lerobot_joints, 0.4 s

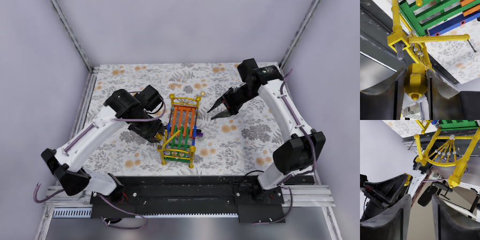R joints 15 93 96 -83 -40 61, 245 -102 275, -2 66 -75, -68 -56 -48, 26. L joints -44 80 90 -89 0 -100, 165 105 241, 15 -13 -98, 82 -54 19, 24. Camera -180 10 949, 51 2 -86, 0 -100 -2
{"right_j1.pos": 14.6, "right_j2.pos": 92.5, "right_j3.pos": 96.0, "right_j4.pos": -82.8, "right_j5.pos": -40.0, "right_j6.pos": 61.0, "right_grip.pos": 30, "left_j1.pos": -44.4, "left_j2.pos": 80.1, "left_j3.pos": 90.2, "left_j4.pos": -89.2, "left_j5.pos": -0.5, "left_j6.pos": -100.3, "left_grip.pos": 29}

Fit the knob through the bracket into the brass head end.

{"right_j1.pos": 14.6, "right_j2.pos": 92.5, "right_j3.pos": 96.0, "right_j4.pos": -82.8, "right_j5.pos": -40.0, "right_j6.pos": 61.0, "right_grip.pos": 31, "left_j1.pos": -45.2, "left_j2.pos": 81.3, "left_j3.pos": 89.1, "left_j4.pos": -92.5, "left_j5.pos": 1.7, "left_j6.pos": -103.6, "left_grip.pos": 0}
